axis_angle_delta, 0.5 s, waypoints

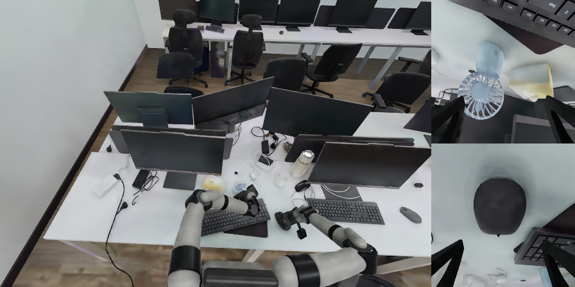R 353 -336 70, 26 13 -96, -46 89 0, 90. L 463 -85 122, 53 28 -80, -58 81 -11, 89. Camera -50 76 1176, 64 1 -77, 5 -100 3

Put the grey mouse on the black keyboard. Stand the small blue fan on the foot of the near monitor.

right position: 0.0 0.0 0.0; rotation: 0.47 0.20 0.86 0.1; gripper: 9.0
left position: 2.6 -2.6 0.6; rotation: 0.98 -0.18 -0.05 8.1; gripper: 9.0
